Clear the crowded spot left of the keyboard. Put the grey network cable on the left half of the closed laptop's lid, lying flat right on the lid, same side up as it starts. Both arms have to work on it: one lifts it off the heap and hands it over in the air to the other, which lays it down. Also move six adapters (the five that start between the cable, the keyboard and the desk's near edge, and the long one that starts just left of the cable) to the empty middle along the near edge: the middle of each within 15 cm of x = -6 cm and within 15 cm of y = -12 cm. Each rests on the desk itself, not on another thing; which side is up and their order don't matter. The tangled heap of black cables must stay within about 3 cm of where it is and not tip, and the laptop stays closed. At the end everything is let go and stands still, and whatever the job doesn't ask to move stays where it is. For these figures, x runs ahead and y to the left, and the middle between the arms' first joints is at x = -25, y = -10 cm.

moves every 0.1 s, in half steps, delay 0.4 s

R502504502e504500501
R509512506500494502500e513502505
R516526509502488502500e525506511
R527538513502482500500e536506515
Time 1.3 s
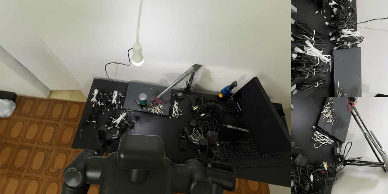C566 R580755307485560579598499520107e564721184 L445788321521558579597498475107e413725200

R533552510500476502500e547508521
R540558506500472500500e555508528
R545566499497470496500e557504531
R545570491493468495500e560504535
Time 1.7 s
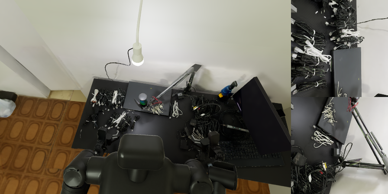C566 R583758308480558579596498526107e567721186 L445788321521558579597498475107e413725200

R547572482491466496500e559502537
R550566474491466494500e557498537
R550562467488468492500e552496536
R548554464486472493500e546494534
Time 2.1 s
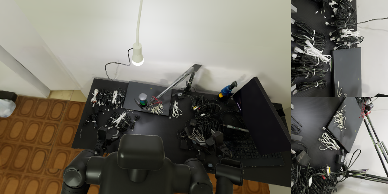C566 R592771308462560570587497550107e579722192 L445788321521558579597498475107e413725200

R540542465489476494500e537494529
R531530471491482496500e527496521
R519520482493490497500e515498513
R507508493e507498507
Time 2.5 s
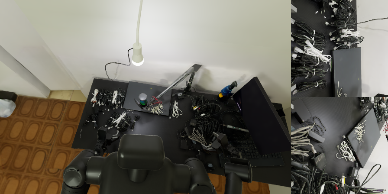C566 R602784302450567554572498569107e590722199 L445788321521558579597498475107e413725200

hold
hold
hold
hold
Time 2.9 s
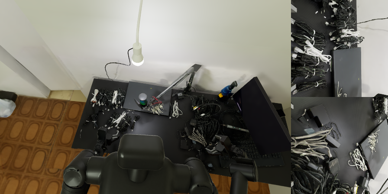C566 R606788298447571547566499575107e594721202 L445788321521558579597498475107e413725200

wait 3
R496512503500500500460
R495522505500500500460
R494528509500500500464
R492528510500500500484
R494522509502502500495
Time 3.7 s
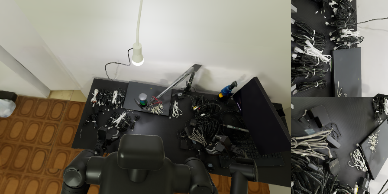C566 R606788298447571547566500575103e594721202 L445788321521558579597498475107e413725200

R494522509
R491526508
R492526510
R492526510
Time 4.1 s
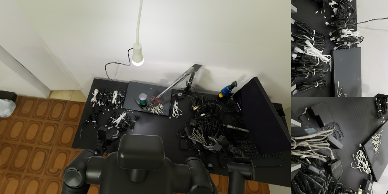C566 R604793299447571547566500575064e594723204 L445788321521558579597498475107e413725200

R495516507
R495518507
R494522509
R491522508
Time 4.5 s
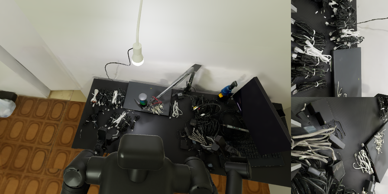C566 R603799300447571547566499575063e593725206 L445788321521558579597498475107e413725200

R495512505500502500460
R499504504500502500460
R501500504500500500460
R500500502500500500460
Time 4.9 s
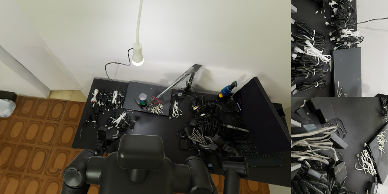C566 R601803301447571547566499575063e593727208 L445788321521558579597498475107e413725200

R500500502500500500461
R500500500500500500461
R500480500
R500460500
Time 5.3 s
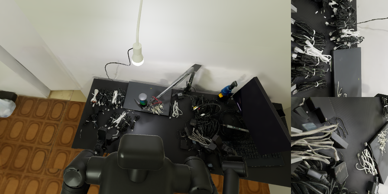C566 R601803302447571547567500575040e593727208 L445788321521558579597498475107e413725200

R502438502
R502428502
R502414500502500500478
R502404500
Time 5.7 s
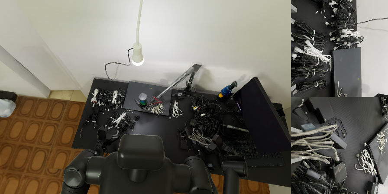C566 R601800302447571547567500574040e593726207 L445788321521558579597498475107e413725200

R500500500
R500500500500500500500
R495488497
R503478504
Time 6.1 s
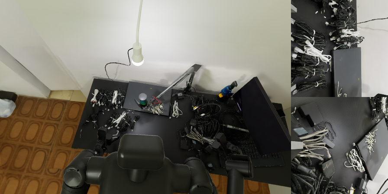C566 R601786302447570548567500574000e593722203 L445788321521558579597498475107e413725200

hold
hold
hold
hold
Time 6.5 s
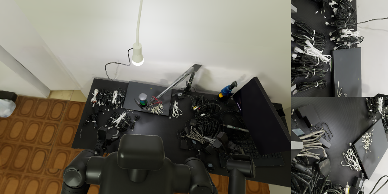C566 R601784302447570548567500574000e594721202 L445788321521558579597498475107e413725200

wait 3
R498512502500498500540
R499524504500498500540
R497528505500498500540
R497526507500498498534
R497528507500498498522
R497526507500498500511
R497528507
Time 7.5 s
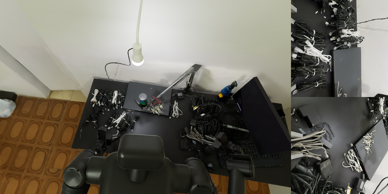C566 R600787302446570547566501575040e594722203 L445788321521558579597498475107e413725200

R497528507500498498500
R497526507
R497526507500496500500
R497528507
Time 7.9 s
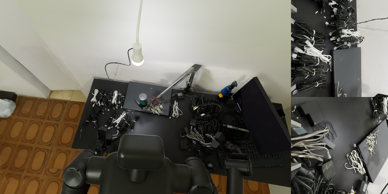C566 R600792303446570546565500576062e594724205 L445788321521558579597498475107e413725200

R497522505
R497522505502498498500
R497526507
R497526505
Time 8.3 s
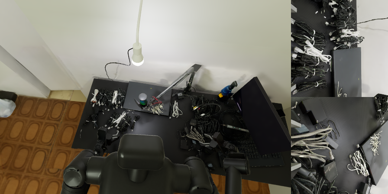C566 R599797304445571545564500577062e595725208 L445788321521558579597498475107e413725200

R497520505
R497512505500500500460
R498506502500500500460
R500502502500500500460
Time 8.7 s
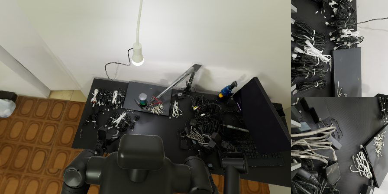C566 R599801305445571545563499578062e595727210 L445788321521558579597498475107e413725200

R500502500500500500463
R500502500500500500463
R500504500500500500463
R500482500
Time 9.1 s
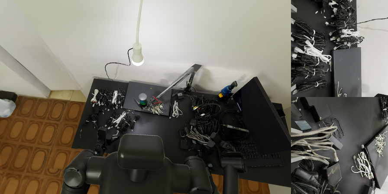C566 R599803305445571545563499578038e594728211 L445788321521558579597498475107e413725200

R500462500
R502438502
R502428500
R502414500
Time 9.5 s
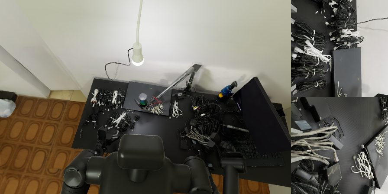C566 R598802305445571545563500578038e595727210 L445788321521558579597498475107e413725200

R500404500
R500438500
R502480500
hold
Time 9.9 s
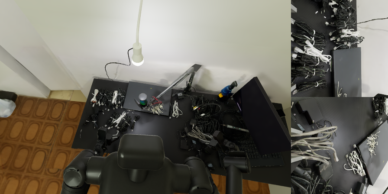C566 R599790305445570545563500578038e595724207 L445788321521558579597498475107e413725200

hold
hold
hold
R490502502498498500490e500502502
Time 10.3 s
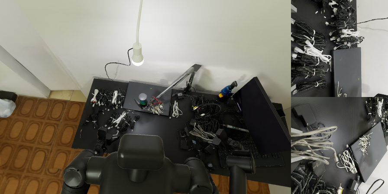C566 R599781305445571545563499578038e596721204 L445788321521558579597498475107e413725200

R464512505496494501490e497510507
R425524511495486503490e493520514
R387530517493478506490e488532523
R359530521495474505490e484538530
R339524521497470507490e483542536
R326514517497468507490e480544541
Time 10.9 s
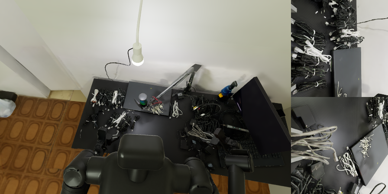C566 R594783306444572542561501580038e596722205 L445788321521558579597498475107e413725200

R323500514499466504490e479544547
R325486511504464501490e479542549
R334476505506466501490e479538549
R349468500509470502490e479532547
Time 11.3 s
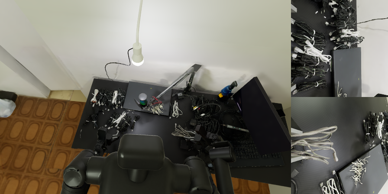C566 R562790309435572525542507590037e592730212 L445788321521558579597498475107e413725200

R371464496509474502490e482528540
R396466493508478500490e485522536
R423470491508482500490e489516527
R452480494504490501490e493508516
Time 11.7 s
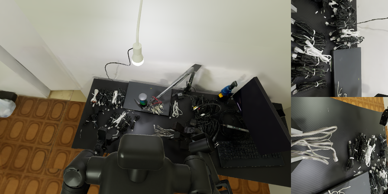C566 R530786310431571512521504598037e588737221 L445788321521558579597498475107e413725200

R479490498e497504507
R494496501
hold
hold
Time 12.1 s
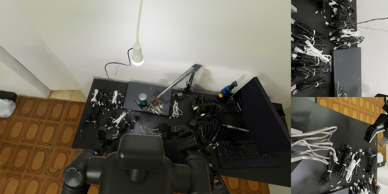C566 R514781309430571506509500600037e586741226 L445788321521558579597498475107e413725200

hold
L520494496498516502500
L539490492499532504500
L546484495499538504500
L546484495499538504500e435498542
L546482497499538504500e436500546
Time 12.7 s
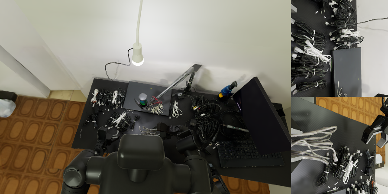C566 R514781309430571506509500600037e586741227 L446788321523558578596498473107e412725200

L548484494499540504500
L548482496501538504500
L548482496499538504500
L548482494499538504500
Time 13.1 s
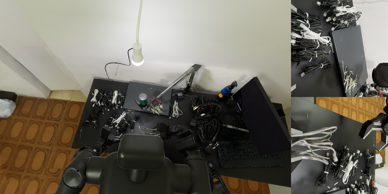C566 R514781309430571506509500600037e586741227 L455786318540561569586500449107e401724207

L546480497501538504500
L548484494501538504500
L546482497501538506500
L546482497499538506500
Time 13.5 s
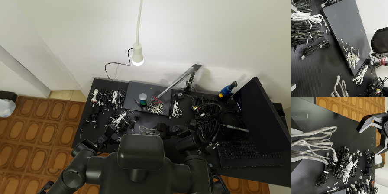C566 R514781309430571506509500600037e586741227 L466783316557564552566501425107e390725219

L547482499499538504500
L548482496501538504500
L546484497501538504500
L544484497499538504500
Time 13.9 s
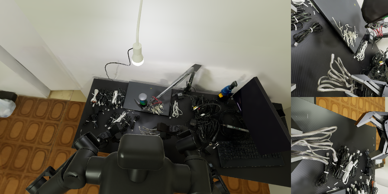C566 R514781309430571506509500600037e586741227 L474781314566566536546502411107e384727232

L543486499501538504500
L545490499501538504500
L542496497499538506500
L543502501501524504500
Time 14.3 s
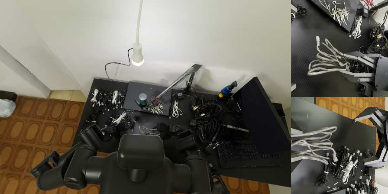C566 R514781309430571506509500600037e586741227 L485777312572569512516500401107e383730250

L543506501502510502500
L540514496
L532516498
L526516499
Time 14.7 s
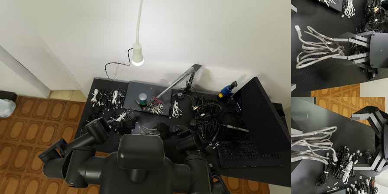C566 R514781309430571506509500600037e586741227 L492776311570571496494500400107e386733263

L514508499
L512508500
L511508502
L513508502
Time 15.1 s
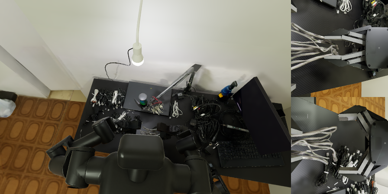C566 R514781309430571506509500600037e586741227 L500779310570571494491500400107e392737268

L513508502
L513508502
L512508500
L509506502
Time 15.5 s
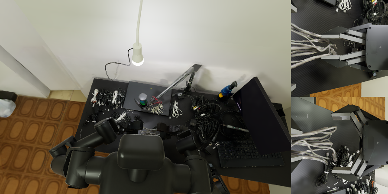C566 R514781309430571506509500600037e586741227 L502781310570571494491500400107e394739268

L504502501500500500460
L502500502500500500460
L502500502500500500460
L502500500500500500460
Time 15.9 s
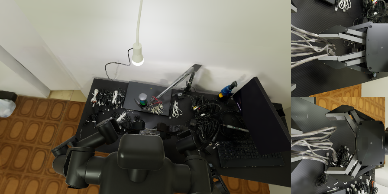C566 R514781309430571506509500600037e586741227 L504783310570571493491500400107e395740269

L502500500500502498460
L502500500500502498460
L502498498500500500460
hold
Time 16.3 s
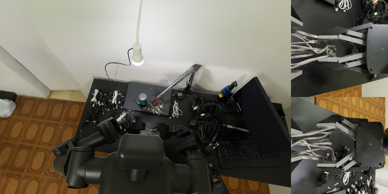C566 R514781309430571506509500600036e586741227 L504783310570571494491500400075e396740269

hold
hold
hold
hold
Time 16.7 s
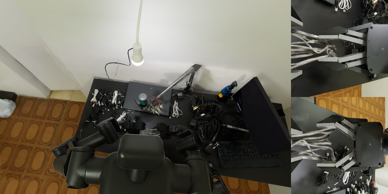C566 R514781309430571506509500600036e586741227 L504783310570571494491500400075e396740269

hold
R500500500500500500530
R500500500500500500530
R500500500500500500526
R500502498500500500509 L495504505
L497502505
L497502505
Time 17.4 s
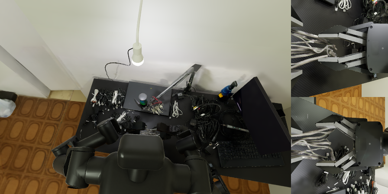C566 R514781309430571506509500600057e586741227 L505782309570571493490500400074e396740269

L496502503
hold
R520480498
R540462496
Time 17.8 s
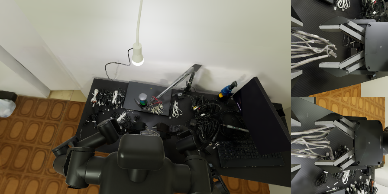C566 R513781309430571507509500600065e586741227 L504782310570571494491500400074e396740269

R551454500
R551454498
R542462497502500500468
R533472499502500500468
R518486498500500498477
R506496501500500498493
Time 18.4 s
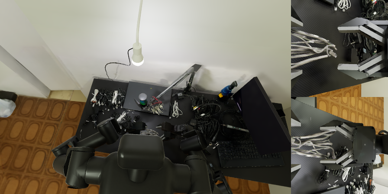C566 R520773308429570506509500600065e589739226 L504783310570571494491500400074e396740269

hold
hold
hold
hold
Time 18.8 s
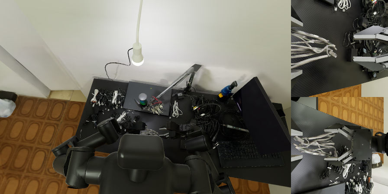C566 R525769308430571507509500600033e592736224 L504783310570571494491500400074e396740269

L477502517500492500490
L454504534500484500490
L443506540500480500490
L444506538498482500490
L442508536498482500490
L441506541500480500490
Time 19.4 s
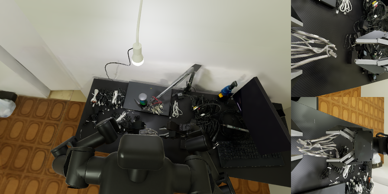C566 R525769308430571506509499600033e592736224 L500783314570571498496501400074e394739267

L443506538500480500490
L443506538500480500490
L442508536498480500490
L442508536498480500490
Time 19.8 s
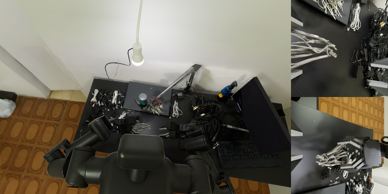C566 R525769308430571506509500600033e592736224 L488784322570571507510501400074e389736262

L447508539500480500490
L450508543500480500490
L461510547498480500490
L470510551498480498490
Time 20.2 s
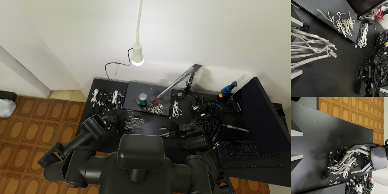C566 R526769308430571506509500600033e592736224 L478784329569571516522501402074e386734258

L483510559500482498490
L489508568502482500490
L498510570502480500490
L500512569500480498490
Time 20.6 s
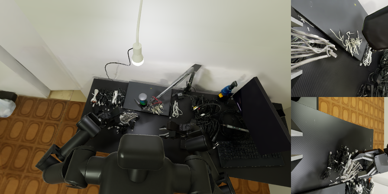C566 R526769308430571506509500600033e592736224 L469787338566571525536500407074e386734256

L504512569500482498490
L502510571500482500490
L510510567500482500490
L515510564502482498490
